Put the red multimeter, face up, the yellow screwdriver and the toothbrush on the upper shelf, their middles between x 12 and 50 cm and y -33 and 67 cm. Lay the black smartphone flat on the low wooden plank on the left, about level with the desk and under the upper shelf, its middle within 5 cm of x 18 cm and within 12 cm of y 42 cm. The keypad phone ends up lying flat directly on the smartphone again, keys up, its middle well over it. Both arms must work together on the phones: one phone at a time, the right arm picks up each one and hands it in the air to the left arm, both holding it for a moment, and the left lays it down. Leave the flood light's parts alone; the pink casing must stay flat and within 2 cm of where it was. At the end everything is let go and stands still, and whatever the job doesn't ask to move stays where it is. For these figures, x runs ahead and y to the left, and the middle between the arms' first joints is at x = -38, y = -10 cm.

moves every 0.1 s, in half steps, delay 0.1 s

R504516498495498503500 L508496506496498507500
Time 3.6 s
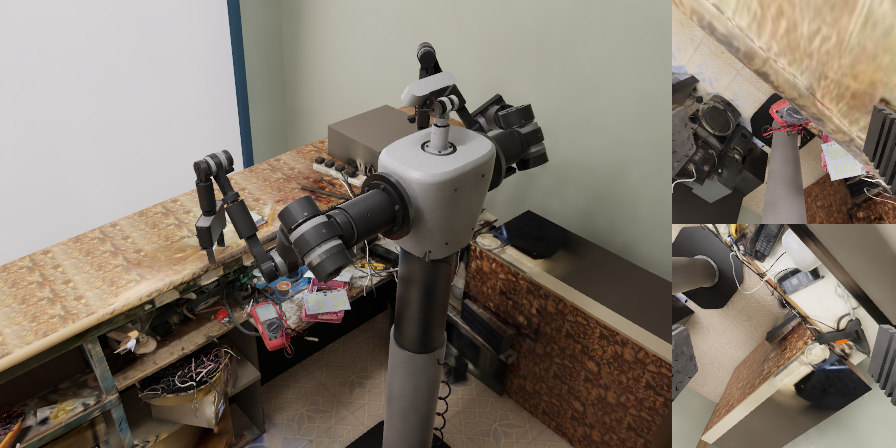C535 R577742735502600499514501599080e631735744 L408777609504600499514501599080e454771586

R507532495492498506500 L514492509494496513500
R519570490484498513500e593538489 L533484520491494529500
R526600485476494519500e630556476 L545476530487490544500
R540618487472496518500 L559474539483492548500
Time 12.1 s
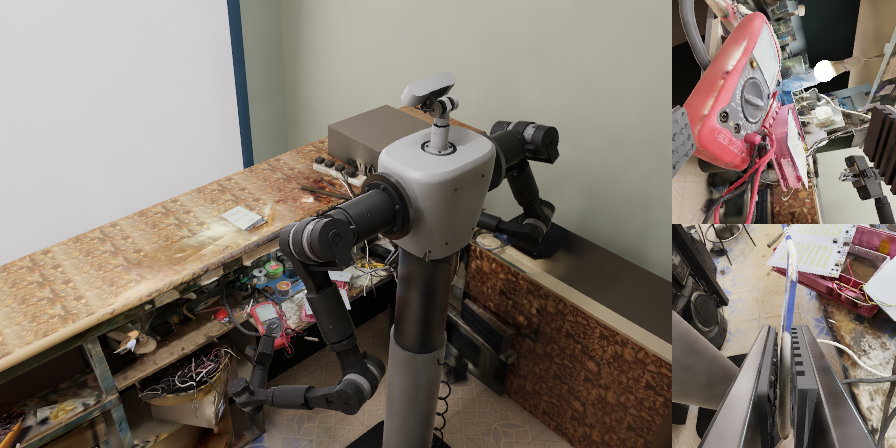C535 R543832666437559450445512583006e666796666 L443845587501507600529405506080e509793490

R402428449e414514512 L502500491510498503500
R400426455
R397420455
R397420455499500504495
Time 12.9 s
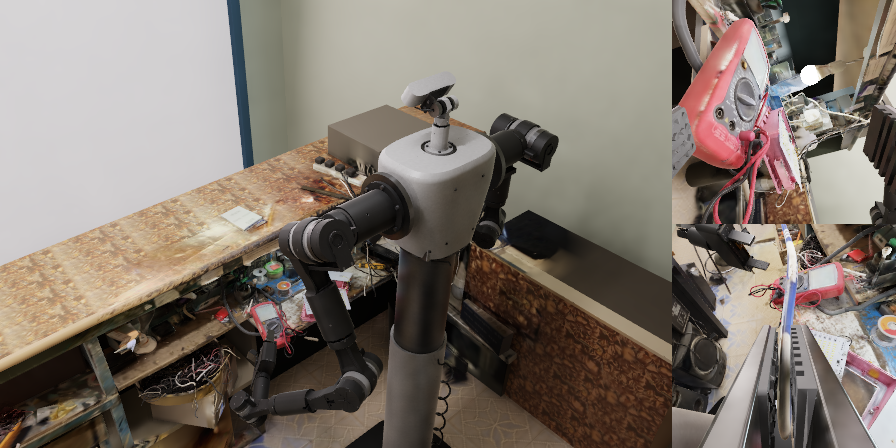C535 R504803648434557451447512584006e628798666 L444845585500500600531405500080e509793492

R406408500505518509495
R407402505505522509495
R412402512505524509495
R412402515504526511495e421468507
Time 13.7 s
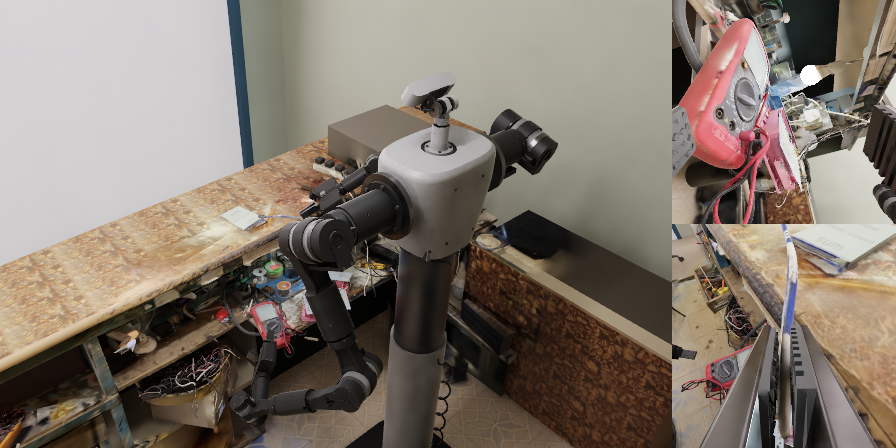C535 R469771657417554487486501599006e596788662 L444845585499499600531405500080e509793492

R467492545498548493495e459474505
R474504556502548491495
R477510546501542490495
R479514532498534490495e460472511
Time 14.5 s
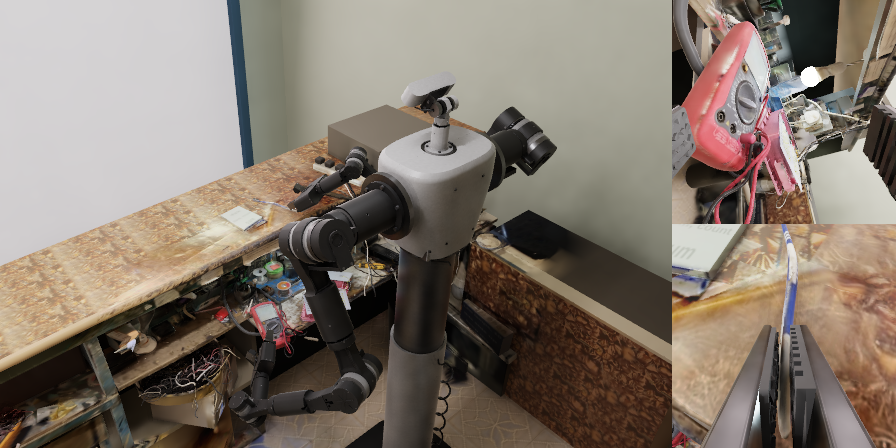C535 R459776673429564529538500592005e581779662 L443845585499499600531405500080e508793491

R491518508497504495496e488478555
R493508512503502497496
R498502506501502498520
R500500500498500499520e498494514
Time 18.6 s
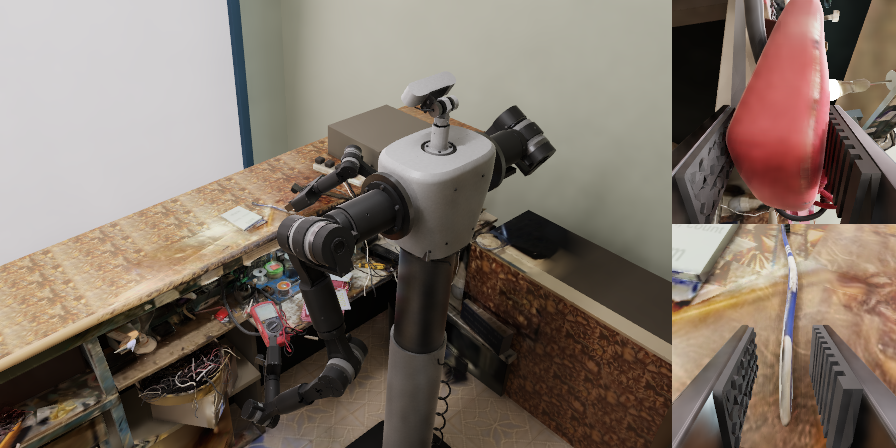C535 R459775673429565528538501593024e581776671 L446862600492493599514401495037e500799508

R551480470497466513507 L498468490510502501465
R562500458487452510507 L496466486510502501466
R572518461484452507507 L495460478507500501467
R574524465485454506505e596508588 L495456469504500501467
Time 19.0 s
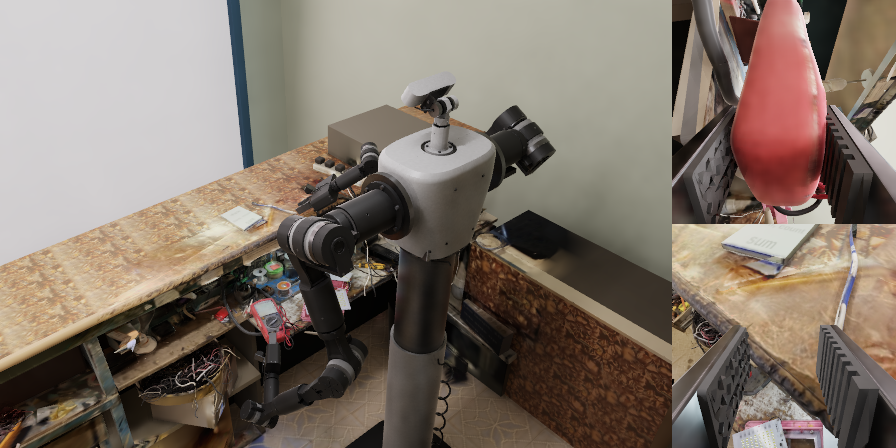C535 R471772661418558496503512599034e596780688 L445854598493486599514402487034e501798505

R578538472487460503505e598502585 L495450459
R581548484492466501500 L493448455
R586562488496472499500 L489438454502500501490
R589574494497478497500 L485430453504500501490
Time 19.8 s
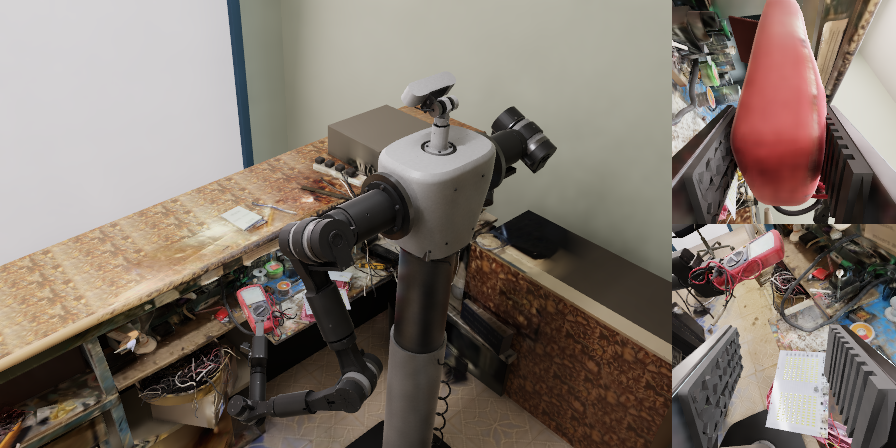C535 R506796654427555459465521591038e637781707 L437823581494478597514403479034e510792490

R591590519504492493500 L464400459510502503490e504492483
R587588527504494493500 L465400460510502503490e502494491
R582582543508498491500 L463398461510500503490
R580580554511500491500e574460531 L465398460510502503490
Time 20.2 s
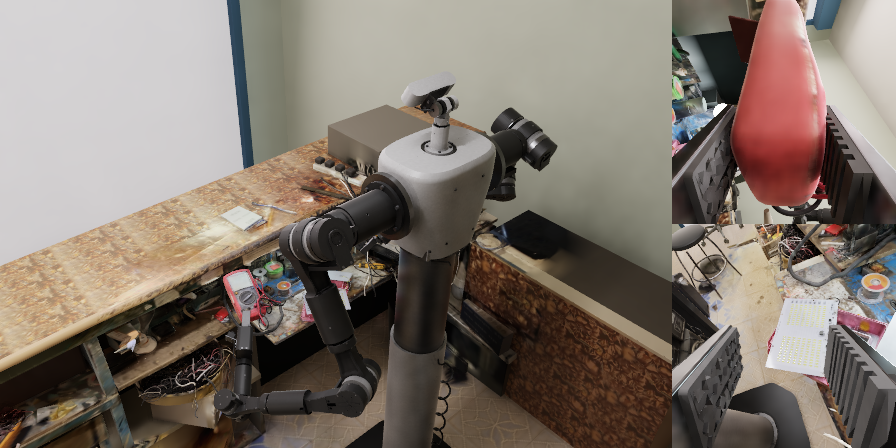C535 R523813658432560457461520590038e655777712 L430802572495470595514405471034e509791485

R573574569513504490500e567454533 L457404467509502502490
R571576583516506490500 L451410474506500502490e474502494
R566570587516508490500 L439420488e462508502
R567570588517510489500 L426426498
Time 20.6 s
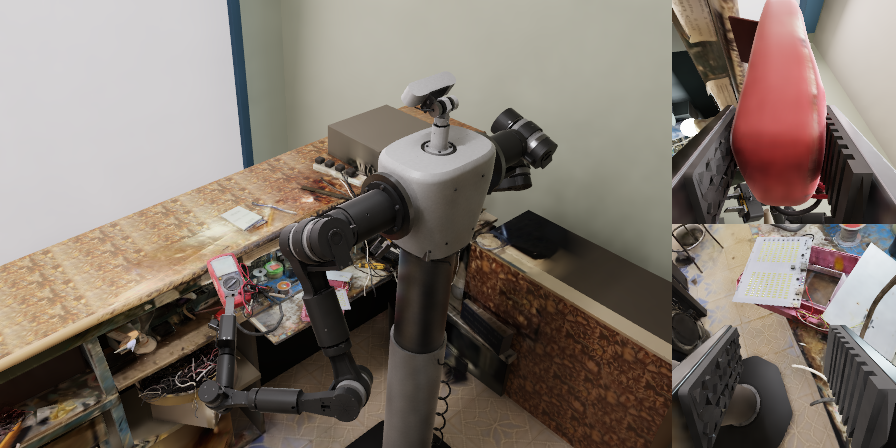C535 R535826672434567465464513592038e667771716 L421786567496466594514407467034e505790482

R554568585515514492500 L419436510497500500490
R542568580512518492500 L412446520496500499490
R519566574511528493500 L414458527493500499490e420508508
R499564567508538496500 L416466529490498497490e423506511
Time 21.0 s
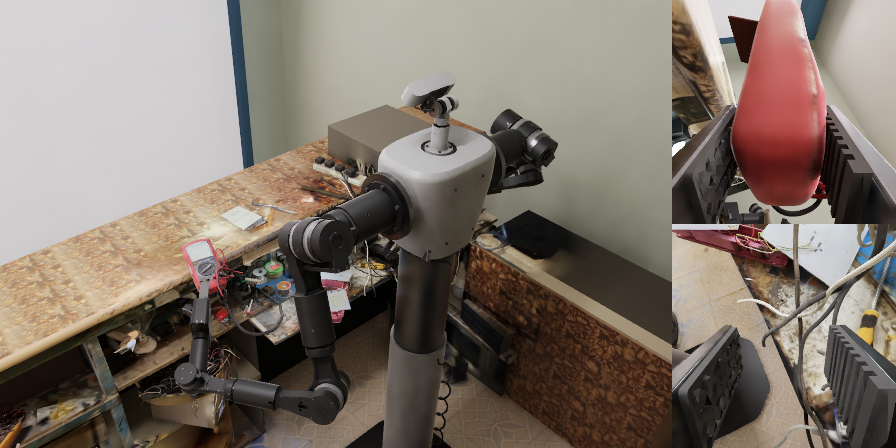C535 R545840689435574481477505597038e675768715 L404774569495469595512406469034e491791480

R481560554506540500500e492548451 L420474532488498495490
R471556546504542501500e480562434 L425484536485498496490
R474538531503532500500 L427490538484498494490
R484524513500520500500 L429490537482498493490
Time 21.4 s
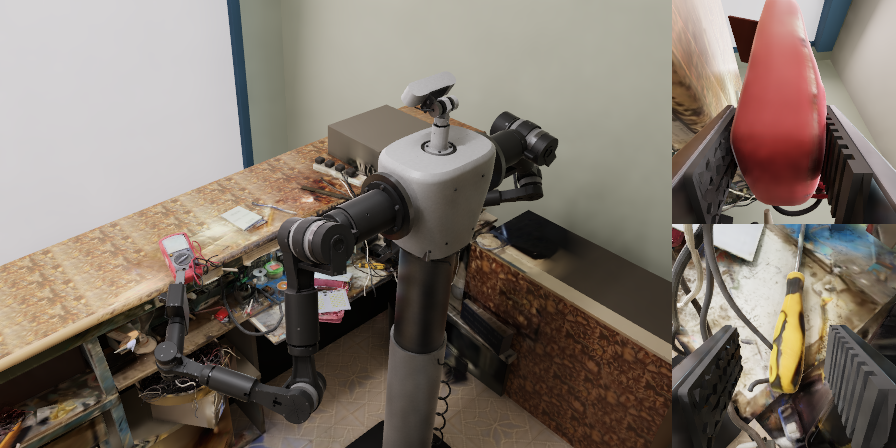C535 R541852702434575504506500600038e674776705 L387771576491478597508403479034e476790481

R491510505499508502500 L429490537482500493490e424486507
R497504497 L429490537484500494490e422486512
L436488535485498496490
L450496528483498496490
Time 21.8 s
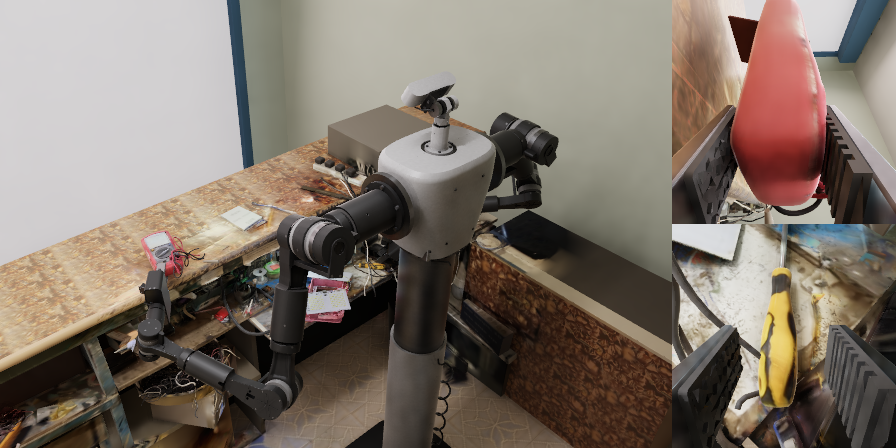C535 R540854704434575508513500599038e673780701 L372770583488491599502400492034e461787480

L469504521483500499490
L483508517484502500490
L491506511488500498490e480490496
L495502506493500499490e490496499
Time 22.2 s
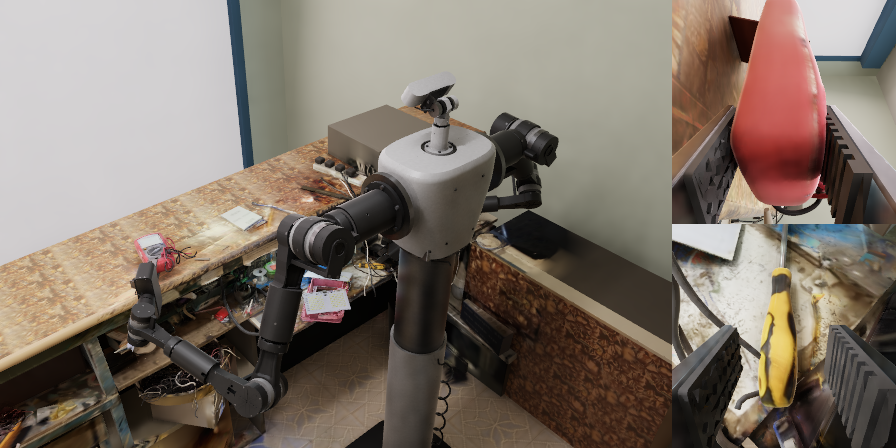C535 R540854704434575508513500599038e673780701 L366771587488503599499400503034e451782477

L499500504494500500490
L500502500493500499490
Re498494512 L500504500486502498490
Re497492513 L500506500479502498490
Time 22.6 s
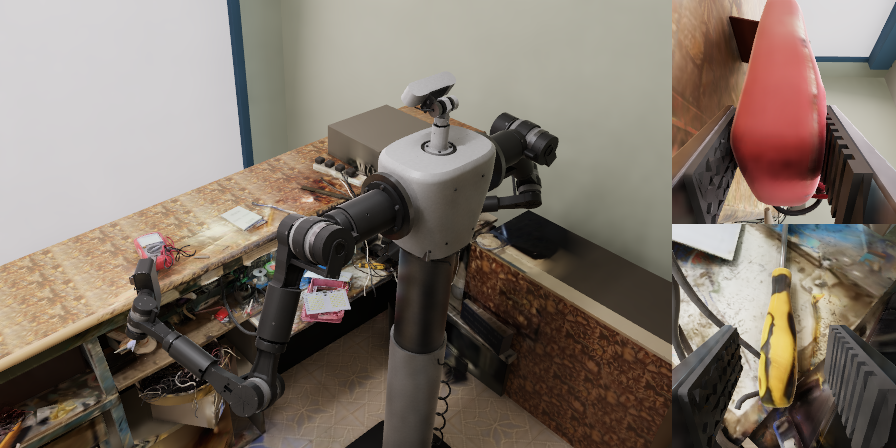C535 R540854704434575508513501599038e673780701 L366770588488508599498400507034e449780476

L503508500474500499514
L503510500473500498506
L506512500473502498517
L503504500474502499511
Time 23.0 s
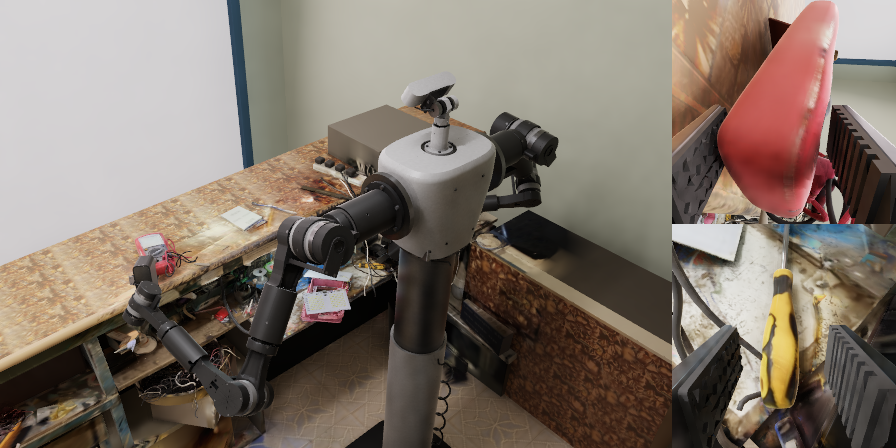C535 R540854704434575508512501599038e672780702 L366773588488526596495403526048e442771468

L503504500483502499511e473472488
L501500498490502499506e486488498
L500498500
hold
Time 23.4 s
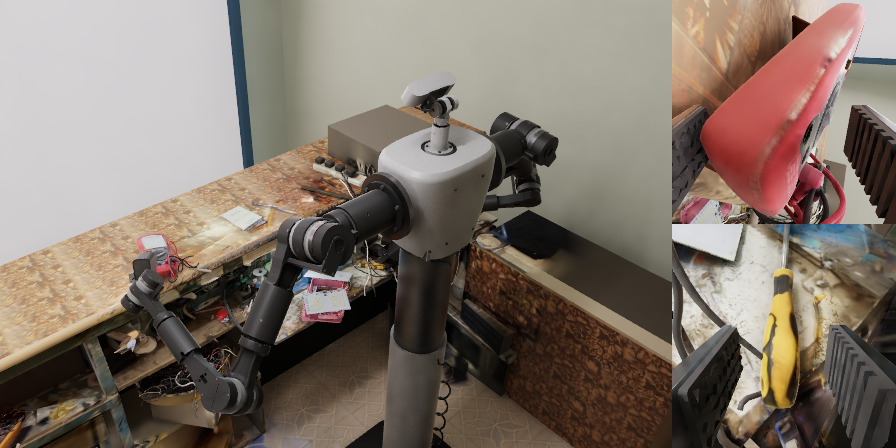C535 R540854703434575508512501599038e672780702 L366774587489537592494407536062e437765465

hold
hold
R489504501500502500500
R477508499
R473514498500504500500
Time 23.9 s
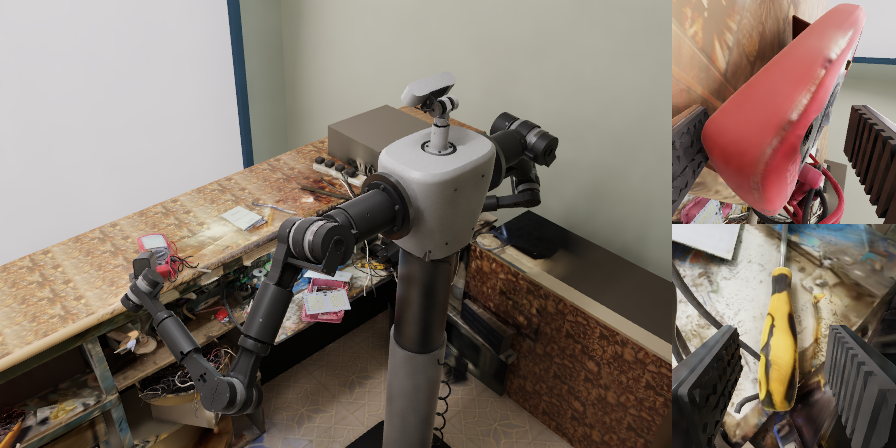C535 R539855704434575508513500599038e671780701 L366774587489537592495407537062e437765465

R474520499
R481522497
R488522498
R490520499
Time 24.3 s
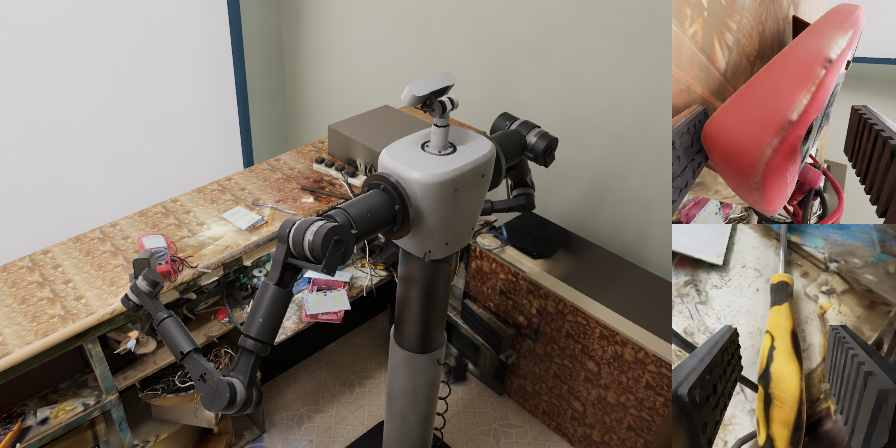C535 R535860704434575510515500599038e666784699 L366774587489537592495407537062e437765465

R492520501
R494514500
R497510500
R498504499500500500462
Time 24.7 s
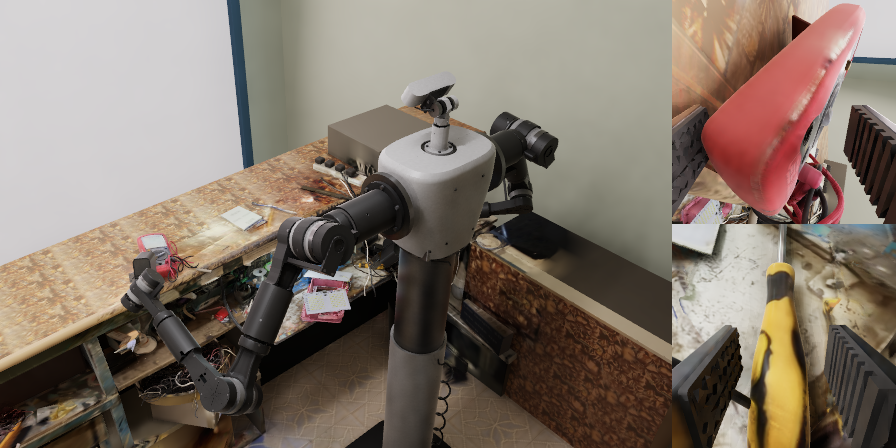C535 R534863704434575510515500599038e665785698 L366774588489537592495407537062e437765465

R498502499500500500462
R498500499500500500476
R500500500500500500476
R500500500500500500476
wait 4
R500494500500500497490 L500500494
R502490501500500494490 L501500490
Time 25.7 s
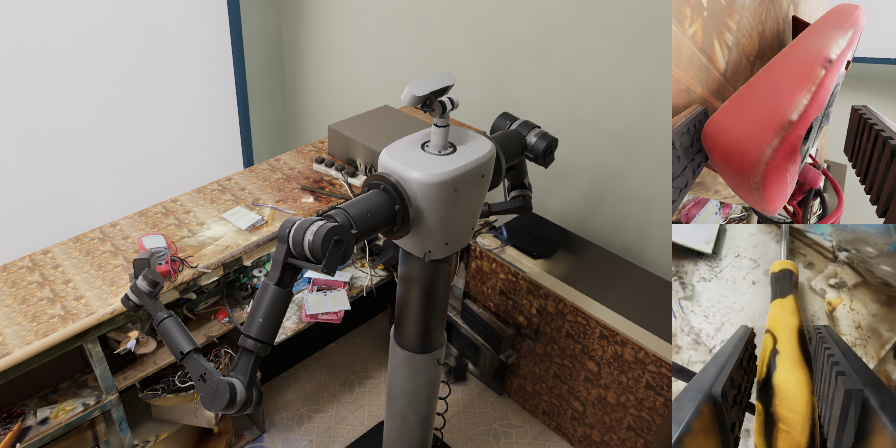C535 R534863704435575510515500599025e664785698 L366774588489537592495407537062e437765465

R509484502499498492490 L502502479
R519478503499498492490 L503502469
R539480507500496494490 L505502460
R557486506500492494490 L505502454
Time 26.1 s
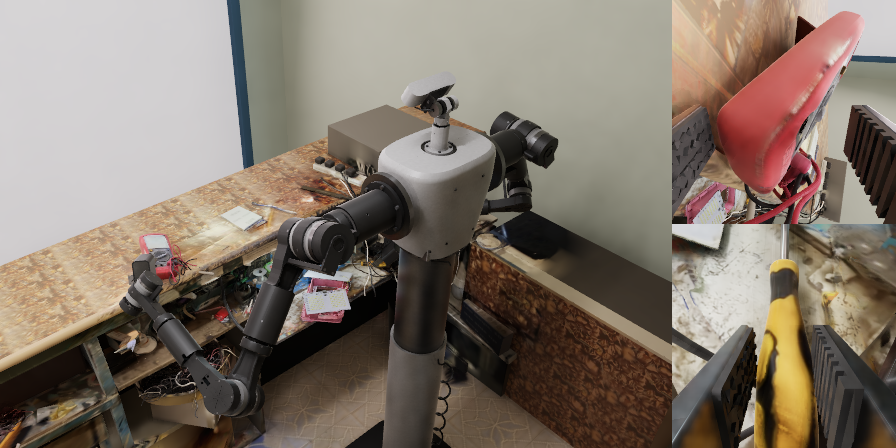C535 R537860704439579508514500599025e666783701 L367773583489537592495407537062e440765463

R569490511501490493490 L506504440
R569488514501490496490 L509504427e546520492
R573480519500488497490 L515510429504506508507e551532504
R576474525500484497490 L522514437510514516507
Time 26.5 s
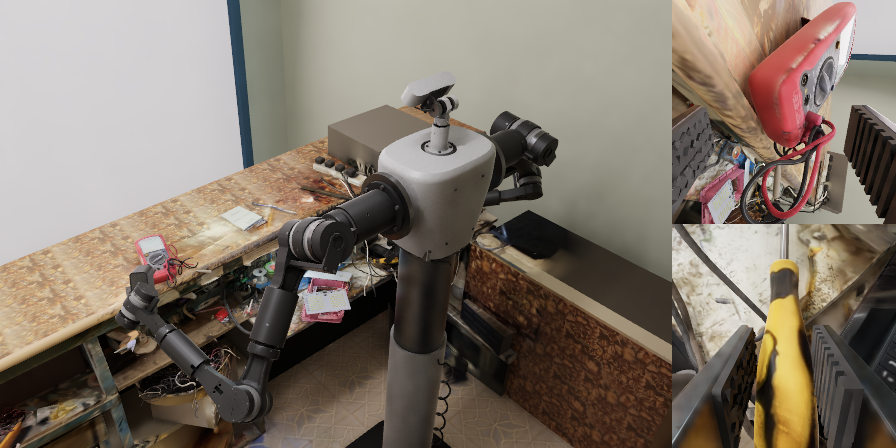C535 R549857705441580503506501600025e675773708 L369773571490537593498407537064e447768461

R579468533498480499490 L536528457517524527513
R581464537498478499490 L546540473520532535510
R583462541500478500490 L556552492519536537500
R582464540498478499490 L560560506516536537500e516544553
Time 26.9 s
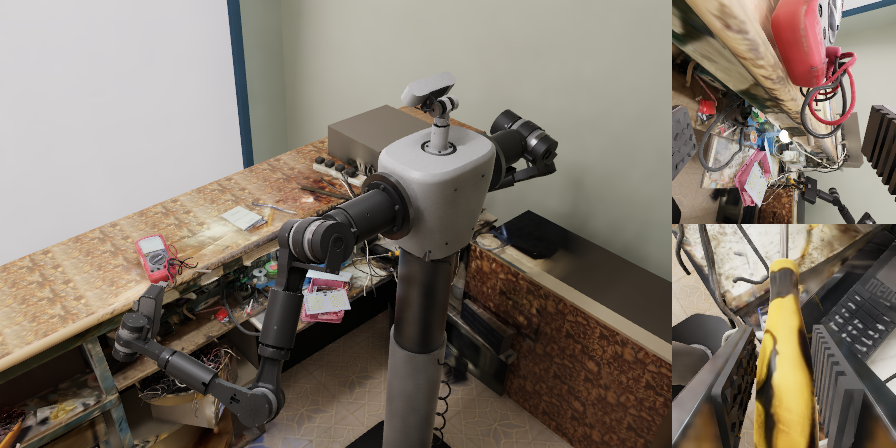C535 R566848710440580490487503599025e687754720 L380782562506524597532408521079e456777467

R584466540498480499490e542408528 L564564514515536538500e512542554
R580462539497480500490e543418518 L564562520516536540500
R572466529497480497490 L565564518515536538500
R560468519496480499490 L567564517513536540500
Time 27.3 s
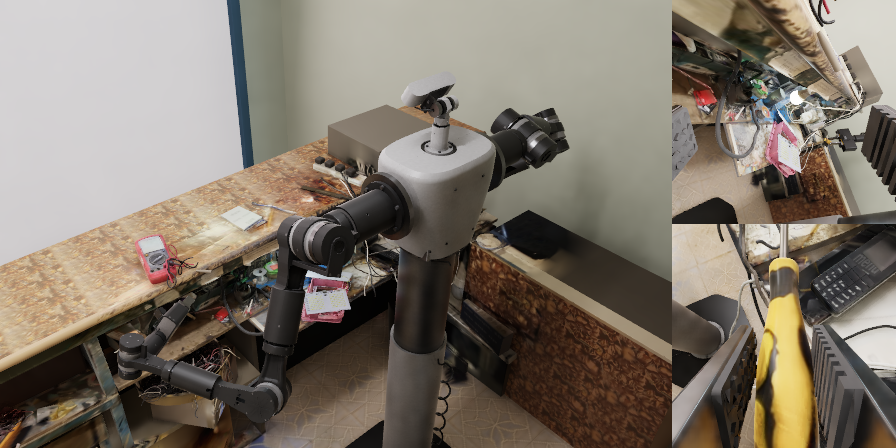C535 R580841715443579479473506596025e695739724 L392793565524519595559419501079e457783475

R534472494494480500490 L567566520513538540500
R513476475493482499490 L567566520513538540500e495520543
R483478446491480498490 L564566523511538540500e497520544
R461482431491480498490 L562566529509538542500
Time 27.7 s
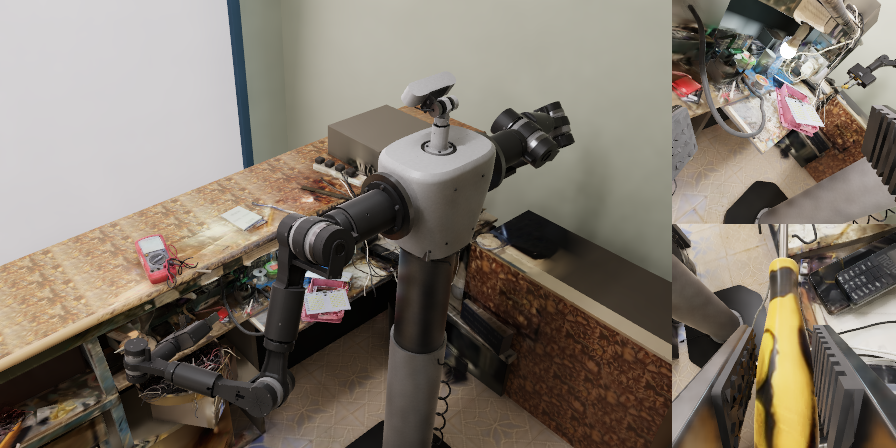C535 R586836712447578467459511590025e697735725 L406808568544522587578443475079e456786482

R439476420490482502490 L561568530506538542500
R430474418490486502490 L561570530505538541500
R422466419493488502490 L561570533504538542500
R415458421495490503490 L561570536502538544500
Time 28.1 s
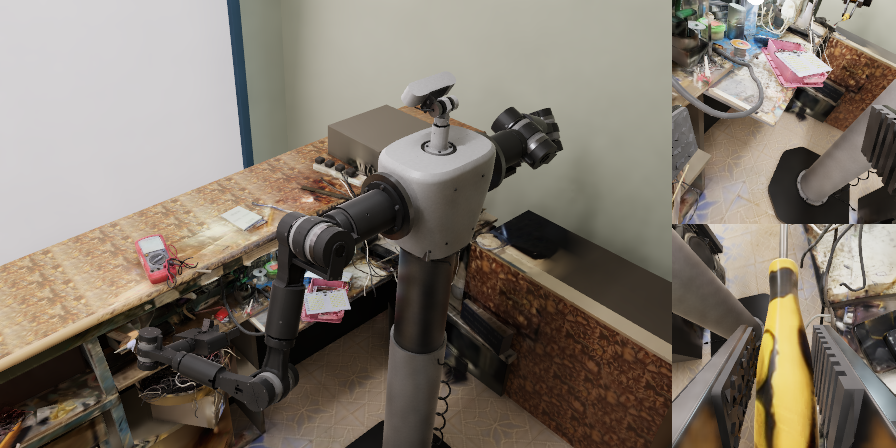C535 R575831696452576456449517584025e688742727 L419823574558535573581471450079e455789488

R408450423496494505490 L558568536502538541500e514518533
R405448423498496506490 L555566534503536539500e519520534
R403444423499494507490 L541544529504524527500
R403444423498494506490 L529528519501516517500
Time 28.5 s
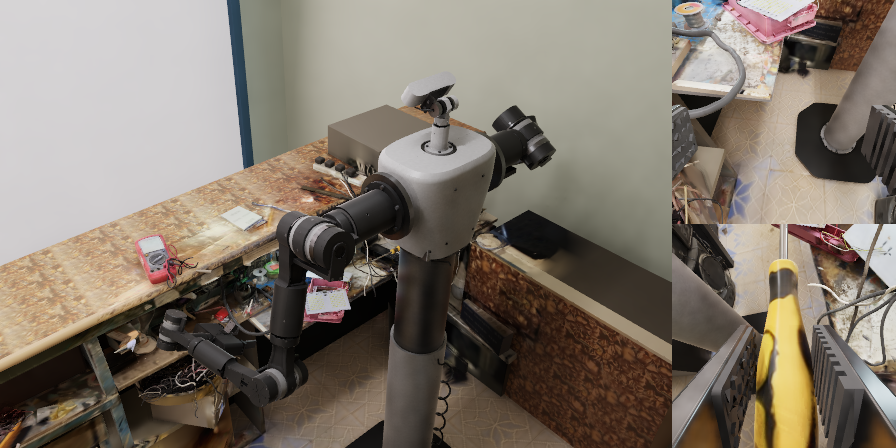C535 R557822680453574453446518582025e674751729 L430837580562553558571496429079e457792493

R401442422498496506490 L515514507501508508500
R401442422500496506490e387526510 L506502502
R402442420499496507490e383520506
R403442423499496507490
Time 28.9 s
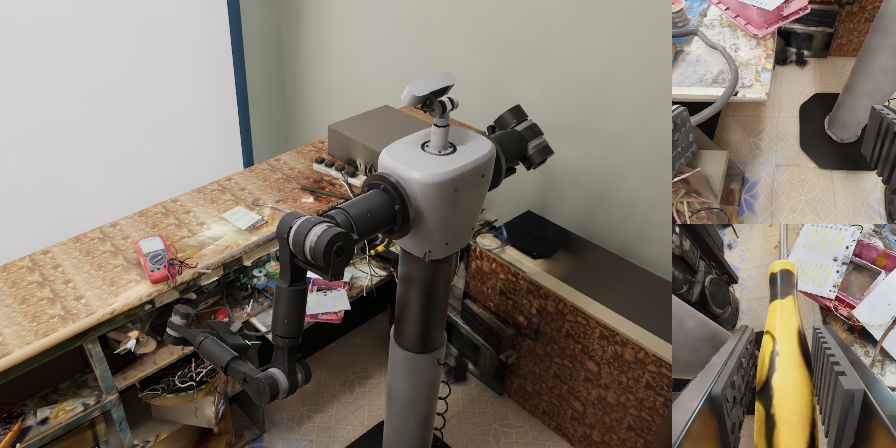C535 R537812665452573451444518581025e653758730 L432839582561556556567500426079e458792494

R405444423499496504490
R404442422498496506490
R403440429499498507490
R407438437499502507490
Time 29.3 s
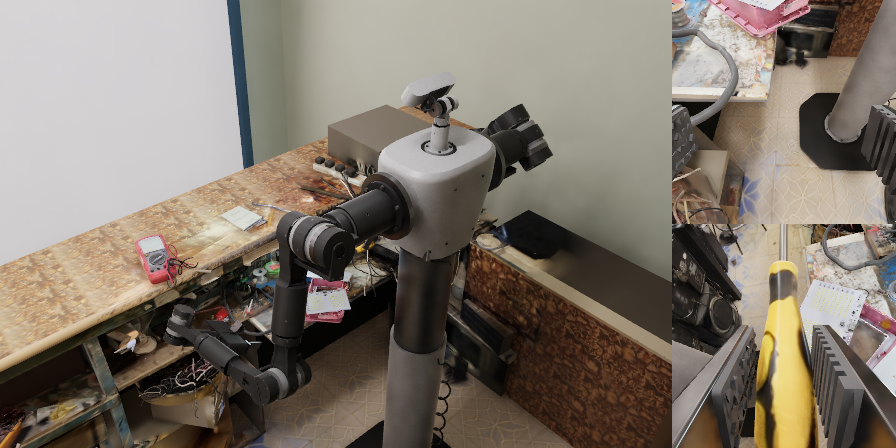C535 R518801650451571450443517580025e629761727 L432839582561556556567500426079e458792494

R408430457501508508490
R411424472501512511490
R412416496504520514490
R416412513506526515490e433468496
